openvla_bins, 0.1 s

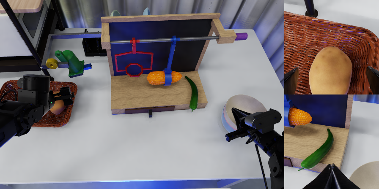R 283 52 594, -33 -54 77, 94 -26 21, 0. L -315 7 684, -18 -18 97, 97 -18 15, 76. Camera 699, 3 -55 -84

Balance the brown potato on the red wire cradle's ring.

128 128 128 128 128 128 0 127 129 132 128 131 132 222
